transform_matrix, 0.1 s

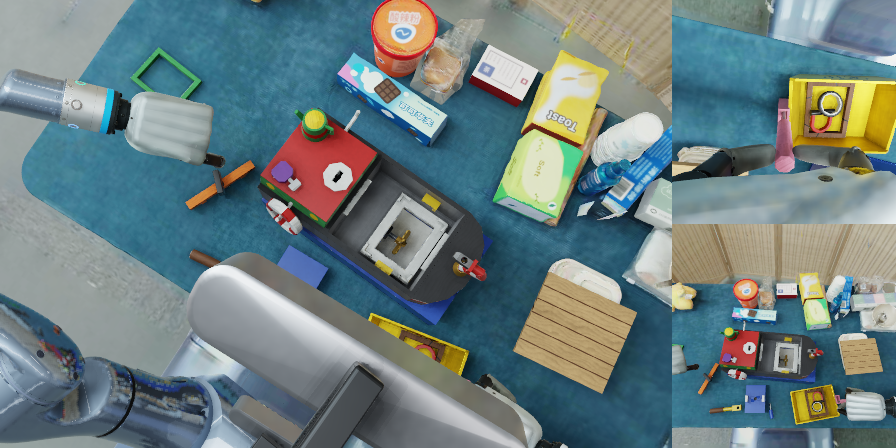R 239 -224 167, 3 1 -100, -27 96 1, 15, tips -12 104 110, -28 122 133, -31 81 85, -49 78 81, -63 79 64. L 301 332 240, -17 -6 -98, 33 -94 0, 37, tips 18 96 122, 36 128 136, 29 80 71, 47 78 67, 63 84 55. Camera 216 14 1083, 14 10 -99, 58 -82 0
right matrix: -0.962 -0.271 0.030 0.239 -0.271 0.963 0.015 -0.224 -0.033 0.006 -0.999 0.167; gripper: 0.015; thumb: -0.012 0.104 0.110; index: -0.028 0.122 0.133; middle: -0.031 0.081 0.085; ring: -0.049 0.078 0.081; little: -0.063 0.079 0.064
left matrix: 0.930 0.328 -0.165 0.301 0.323 -0.945 -0.055 0.332 -0.174 -0.002 -0.985 0.240; gripper: 0.037; thumb: 0.018 0.096 0.122; index: 0.036 0.128 0.136; middle: 0.029 0.080 0.071; ring: 0.047 0.078 0.067; little: 0.063 0.084 0.055

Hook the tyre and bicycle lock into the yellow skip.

right matrix: -0.963 -0.268 0.031 0.239 -0.268 0.963 0.014 -0.224 -0.034 0.005 -0.999 0.164; gripper: 0.000; index: -0.027 0.121 0.133
left matrix: 0.930 0.328 -0.165 0.300 0.323 -0.945 -0.056 0.332 -0.174 -0.001 -0.985 0.240; gripper: 0.041
